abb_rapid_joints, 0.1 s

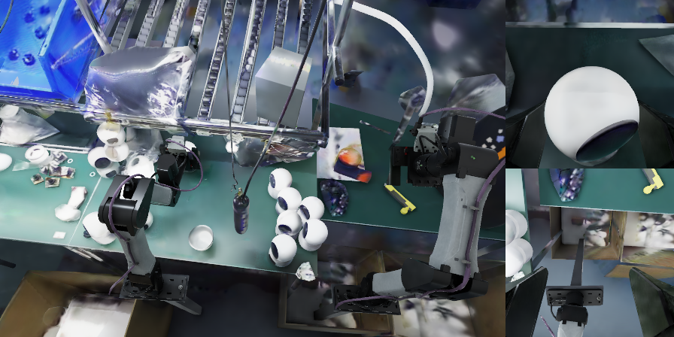R joints -11 84 110 -88 -4 -10, 268 -389 308, 48 -1 -88, 0 -100 2, 87. L joints -4 109 40 60 -1 0, 484 310 84, 99 -5 -16, -5 -100 0, 87. Camera -134 26 983, 53 2 -85, 5 -100 1
T_ROB_R: MoveAbsJ [-11.1,84.4,110.4,-87.7,-4.3,-10.5], vmax, fine, tool0;
T_ROB_R: g_MoveTo 87.0;
T_ROB_L: MoveAbsJ [-4.4,109.3,39.9,60.2,-1.4,0.0], vmax, fine, tool0;
T_ROB_L: g_MoveTo 86.6;

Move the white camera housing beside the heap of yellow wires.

T_ROB_L: g_MoveTo 82.7;
